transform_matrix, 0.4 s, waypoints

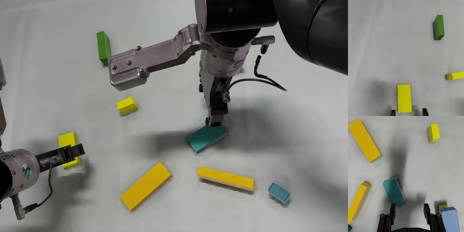R 401 -62 69, -7 30 -95, 97 25 0, 51. L 308 185 62, 38 13 -92, 33 -94 0, 51. Camera 154 -199 710, 32 27 -91, 10 -96 -25
right matrix: -0.243 0.967 -0.075 0.401 0.920 0.254 0.297 -0.062 0.306 0.003 -0.952 0.069; gripper: 0.051
left matrix: 0.866 0.327 0.377 0.308 0.302 -0.945 0.126 0.185 0.398 0.005 -0.918 0.062; gripper: 0.051

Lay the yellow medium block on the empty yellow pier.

right matrix: -0.555 0.818 -0.153 0.377 0.788 0.576 0.219 -0.058 0.267 0.002 -0.964 0.060
left matrix: 0.864 0.331 0.380 0.308 0.303 -0.944 0.134 0.186 0.402 -0.001 -0.915 0.063
